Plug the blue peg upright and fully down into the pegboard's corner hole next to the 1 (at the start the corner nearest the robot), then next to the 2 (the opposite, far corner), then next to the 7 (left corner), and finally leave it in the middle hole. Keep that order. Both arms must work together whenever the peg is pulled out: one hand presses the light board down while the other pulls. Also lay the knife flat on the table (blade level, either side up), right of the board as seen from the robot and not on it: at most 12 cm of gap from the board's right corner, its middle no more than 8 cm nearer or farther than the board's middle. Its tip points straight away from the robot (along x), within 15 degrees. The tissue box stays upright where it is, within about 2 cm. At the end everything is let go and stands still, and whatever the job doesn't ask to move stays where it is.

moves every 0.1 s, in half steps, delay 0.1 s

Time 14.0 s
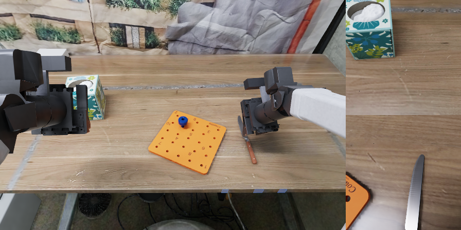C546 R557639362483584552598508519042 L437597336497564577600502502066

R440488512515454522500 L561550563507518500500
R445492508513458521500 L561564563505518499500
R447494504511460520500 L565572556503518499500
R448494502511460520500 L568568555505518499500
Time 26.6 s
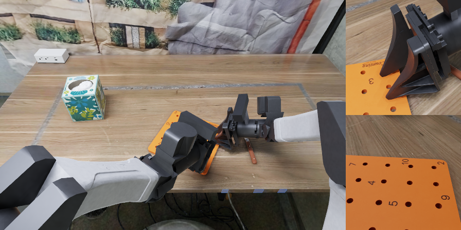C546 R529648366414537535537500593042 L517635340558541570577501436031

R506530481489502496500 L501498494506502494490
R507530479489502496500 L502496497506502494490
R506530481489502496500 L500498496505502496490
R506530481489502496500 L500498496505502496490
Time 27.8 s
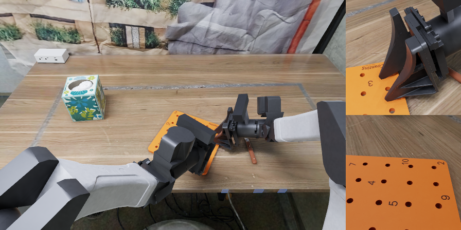C546 R529648366414537535537500593042 L517635340559538571577501436031

R507530479489502496500
R507530479489502496500 L499506497499500502490
R506530481489502496500 L499512497496500502490
R506530481489502496500 L499514497
R506530481489502496500 L499520497495500504490
R506530481489502496500 L498526496494500506490
R506530481489502496500 L498528496494500506490
R507530479489502496500 L498534496492500507490
R506530481489502496500 L498540496492500507490
R506530481489502496500 L496542495491500508490
R506530481489502496500 L497544494491500508490
R506530481489502496500 L497542494491500508490
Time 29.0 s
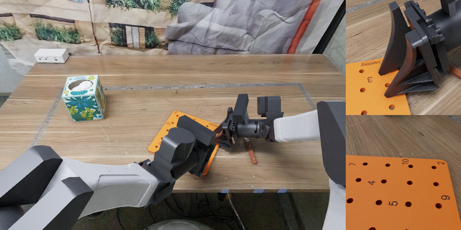C546 R529648366414537535537500593042 L517637339559539571577501436031

R506530481489502496500 L496542495491500508490
R507530479489502496500 L497544494491500508490
R506530481489502496500 L497546494491500508490
R506530481489502496500 L497544494491500508490
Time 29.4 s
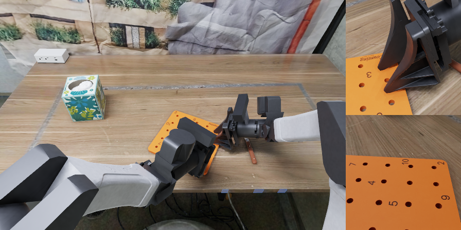C546 R529648366414537535537500593042 L517640339558541570577501436031

R506530481489502496500 L496538495492500507490
R506530481489502496500 L496530495494500506490
R506530481489502496500 L496528495494500506490
R506530481489502496500 L496528495494500506490
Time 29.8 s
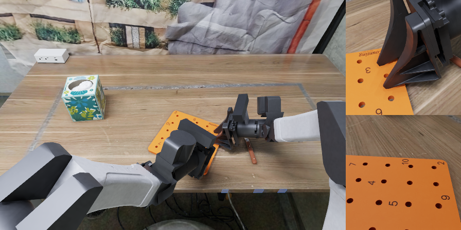C546 R529648366414537535537500593042 L517641339558542570577501436031

R506530481489502496500 L496528495494500506490
R507530479489502496500 L496526495494500506490
R507530479489502496500 L494526494494500506490
R506530481489502496500 L500500500500500500490
R506530481489502496500
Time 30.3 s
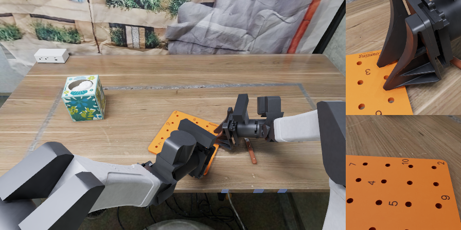C546 R529648366414537535537500593042 L517641339558541570577501436031

R506530481489502496500 L498498499
R506530481489502496500
R506530481489502496500 L502474501505500496490
R506530481489502496500 L502448504509500492490
R506530481489502496500 L502428504513500489490
R506530481489502496500 L504410505517500487490
R506530481489502496500 L504412505517500487490
R506530481489502496500 L504426505514500487490
R506530481489502496500 L502444504509500492490
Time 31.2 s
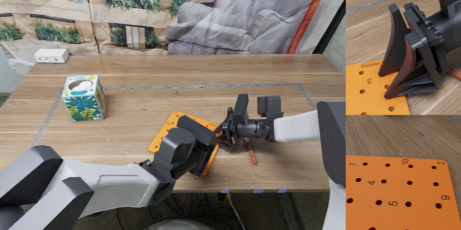C546 R529648366414537535537500593042 L518636340559538571577501436031

R506530481489502496500 L502454504508500493490
R506530481489502496500 L502454504508500493490
R506530481489502496500 L502454504508500493490
R506530481489502496500 L502458504508500493490
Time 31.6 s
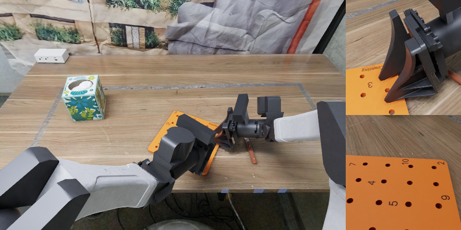C546 R529648366414537535537500593042 L518633340560536572577501436031

R506530481489502496500 L502472501505500496490
R506530481489502496500 L502488501
R506530481489502496500
R506530481489502496500
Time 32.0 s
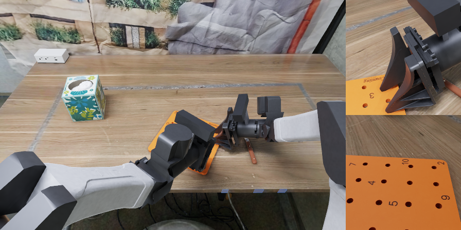C546 R529648366414537535537500593042 L518630340560533573577501436031

R506530481489502496500
R507530479489502496500 L489500524500496500490
R506530481489502496500 L477498544499492502490
R506530481489502496500 L465496570497486501490
R506530481489502496500 L456496588497482501490
R506530481489502496500 L452508592496482502490
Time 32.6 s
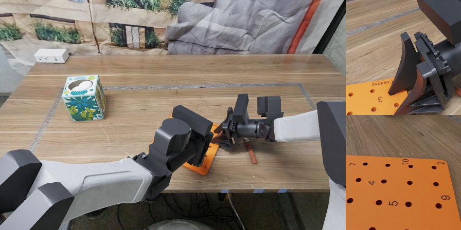C546 R529648366414537535537500593042 L515627345558532575579501439031

R506530481489502496500 L453522586493484505490
R506530481489502496500 L453530582489484507490
R506530481489502496500 L452528583490484506490
R506530481489502496500 L465524561491490504490
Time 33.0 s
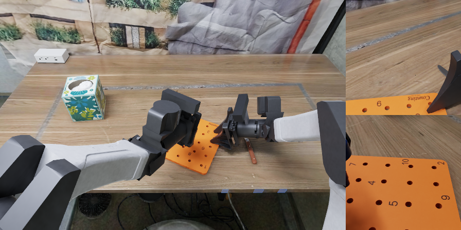C546 R529648366414537535537500593042 L508626358550532581585501447031

R506530481489502496500 L465526561491490504490
R507530479489502496500 L462528566490488506490
R506530481489502496500 L456526581491486504490
R506530481489502496500 L461526563491488504490
